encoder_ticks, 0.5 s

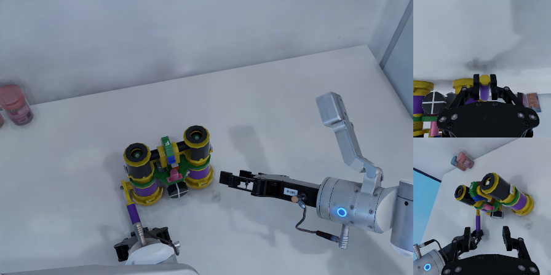R joints 14 40 -15 -109 99 46 -17, 488 -118 160, 59 69 -42, 27 -66 -70, 49. L joints -101 10 130 -97 24 19 -58, 478 54 29, 56 12 -82, -16 99 3, 15. Camera 205 -3 744, 53 -12 -84, -21 -98 0
2211,2501,1876,812,3175,2570,1853,49,894,2167,3532,944,2316,2261,1388,15

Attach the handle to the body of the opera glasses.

2211,2501,1876,812,3175,2570,1853,50,919,2161,3538,942,2351,2297,1379,12
